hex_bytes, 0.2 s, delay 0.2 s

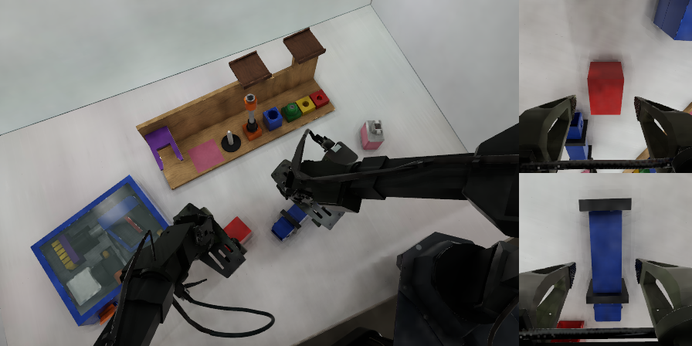R 93 692 195, 11 99 12, 69 1 -72, 64. L -79 686 115, 17 97 16, -70 0 71, 67. Camera 763, -1 94 35, 100 1 0

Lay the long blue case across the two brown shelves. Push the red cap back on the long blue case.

7F67FD85C8008008000D280980288A800800800016
